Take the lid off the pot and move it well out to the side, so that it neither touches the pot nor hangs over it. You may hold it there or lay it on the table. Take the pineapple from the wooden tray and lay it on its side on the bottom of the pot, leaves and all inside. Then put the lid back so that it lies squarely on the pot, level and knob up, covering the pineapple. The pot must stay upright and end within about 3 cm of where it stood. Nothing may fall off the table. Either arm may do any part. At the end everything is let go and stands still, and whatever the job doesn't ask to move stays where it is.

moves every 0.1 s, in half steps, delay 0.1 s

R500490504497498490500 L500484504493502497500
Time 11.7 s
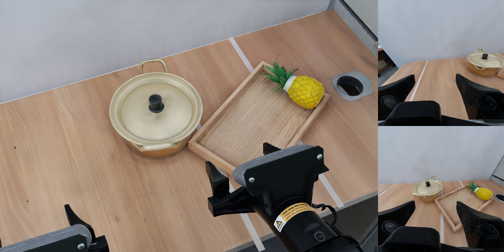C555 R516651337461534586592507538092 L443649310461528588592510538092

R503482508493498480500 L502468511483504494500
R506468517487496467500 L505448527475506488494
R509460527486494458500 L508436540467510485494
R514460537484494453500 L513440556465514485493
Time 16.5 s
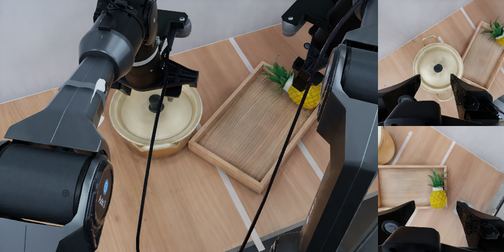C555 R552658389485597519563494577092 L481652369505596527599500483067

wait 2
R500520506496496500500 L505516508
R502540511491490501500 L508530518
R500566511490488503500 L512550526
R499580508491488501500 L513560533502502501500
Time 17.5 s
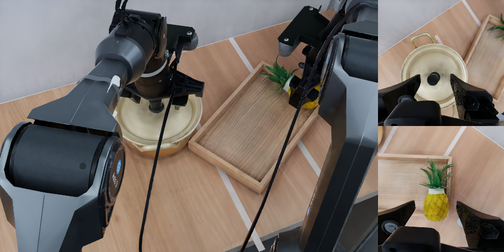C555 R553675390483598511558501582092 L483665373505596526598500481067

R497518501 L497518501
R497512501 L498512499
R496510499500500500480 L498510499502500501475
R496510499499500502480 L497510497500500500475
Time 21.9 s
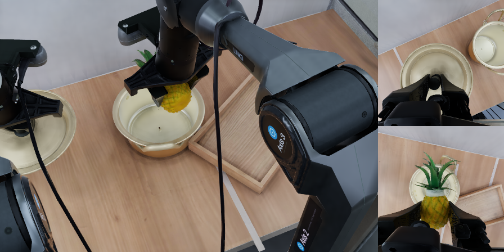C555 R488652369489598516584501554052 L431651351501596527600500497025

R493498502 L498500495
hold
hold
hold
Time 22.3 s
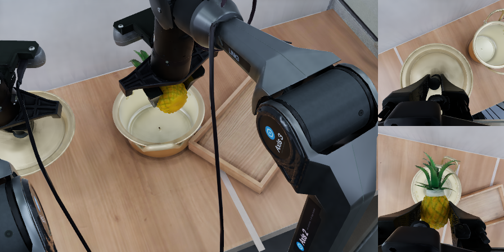C555 R487652369489598516585501553052 L430651350501596527600499497025

hold
hold
hold
hold
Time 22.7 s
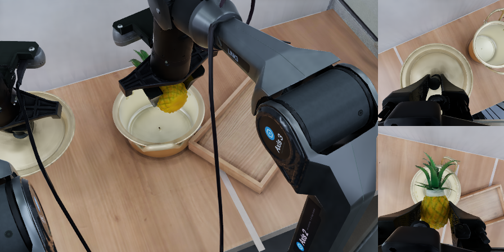C555 R488652369490598516585499553052 L430651350501596527600499497025

hold
hold
R496528500
R493558502
R491584501
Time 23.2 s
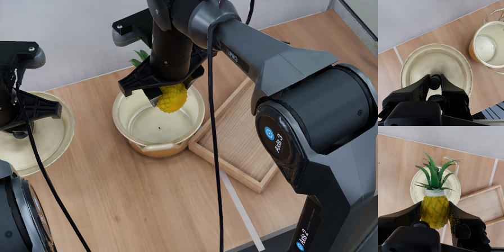C555 R487654369490598517585499553052 L430651350501596527600499497025

R494594500
R496588500
R498580499
R500574500
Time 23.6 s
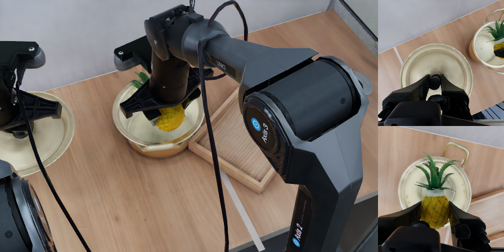C555 R486669369491598516585499553052 L430651350501596527600499498025

R500570500
R500554500
R501538498
R501522498
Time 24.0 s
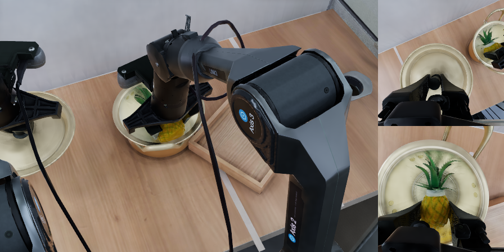C555 R486677369491598517585499553052 L430651350501596527600499498025

R503516499
R503512497500498500514
R503510497498498499513
R504508495498498499511
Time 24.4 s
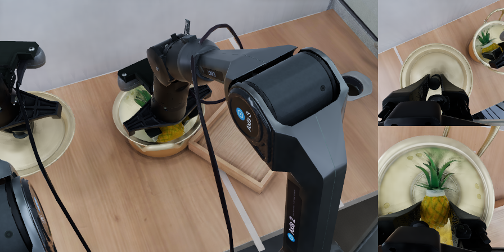C555 R486679370490598517585499553063 L430651350501596527600499498025

R504508495
R502506494
R502506494
R502482494
R502458494
R505420493
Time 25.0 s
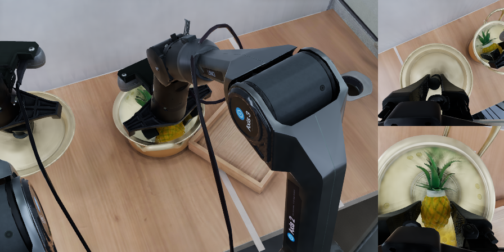C555 R486678369491598516585499553064 L430651350501596527600499498025

R505388491
R518382470
R532388450
R535412441
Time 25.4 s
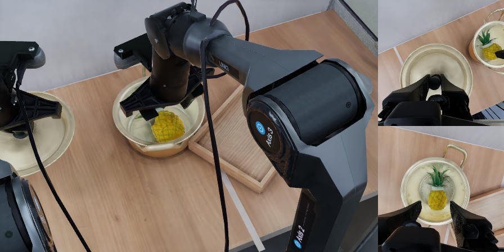C555 R488660367491598517585499553064 L430651350501596527600499498025

R534428444
R520458465
R510480478
R504494491
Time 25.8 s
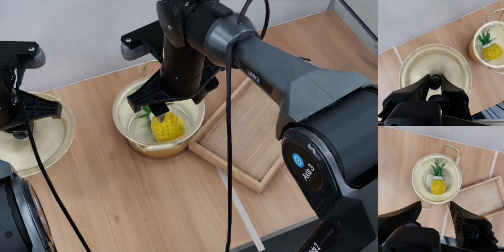C555 R492651361491598517585499553064 L430651350501596527600499498023

R502496494 L500500500500500500478
R502496494 L500500500500500500478
R500496494 L500500500500500500478
R500496494
R500496494
R502496494
R502496494
R500498496
R500500496
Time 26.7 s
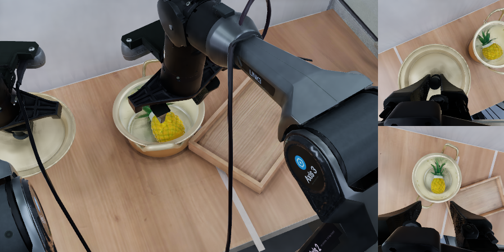C555 R492651360491598517584499554064 L430651350501596527600499498023

R500500496
R500500496
R500500496
R501500496
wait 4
